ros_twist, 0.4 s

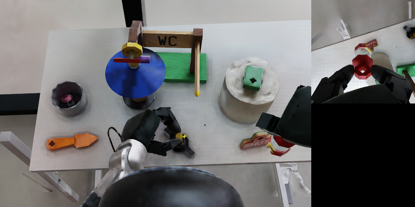R 227 -204 201, 25 -7 -97, 28 96 0, 28, tips -14 68 131, -15 104 129, -50 44 61. L 279 -14 47, -4 -87 -49, 100 -7 5, 13, tips 24 76 119, 28 95 124, 53 42 46. Camera -8 5 766, 46 3 -89, 1 -100 -3

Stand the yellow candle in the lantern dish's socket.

right_twist: {linear: {x: 0.022, y: 0.064, z: -0.017}, angular: {x: 0.00, y: 0.02, z: 0.11}}
right_gripper: {position: 0.000}
right_thumb: {thumb_x: 0.000, thumb_y: 0.000, thumb_z: 0.000}
right_index: {index_x: 0.000, index_y: 0.000, index_z: 0.000}
right_middle: {middle_x: 0.000, middle_y: 0.000, middle_z: 0.000}
left_twist: {linear: {x: -0.001, y: 0.004, z: -0.002}, angular: {x: 0.00, y: 0.01, z: 0.01}}
left_gripper: {position: 0.025}
left_thumb: {thumb_x: 0.002, thumb_y: -0.006, thumb_z: 0.002}
left_index: {index_x: 0.001, index_y: 0.003, index_z: 0.001}
left_middle: {middle_x: 0.000, middle_y: 0.000, middle_z: 0.000}
